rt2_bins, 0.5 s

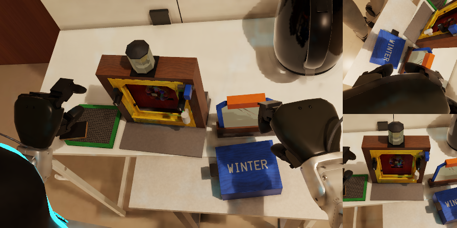R 269 -203 174, 12 47 -87, 76 52 39, 22, tips -30 68 126, -26 97 121, -56 44 54. L 299 156 188, 79 -20 -59, 55 -20 81, 32, tips 7 64 132, 4 103 134, 43 41 59. Camera 22 -196 708, 44 27 -86, 21 -96 -20

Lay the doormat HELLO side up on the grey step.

0 116 94 134 95 185 149 166 128 126 128 128 129 128 128 128 128 128 162 99 122 194 158 101 129 121 129 129 134 129 128 128 128
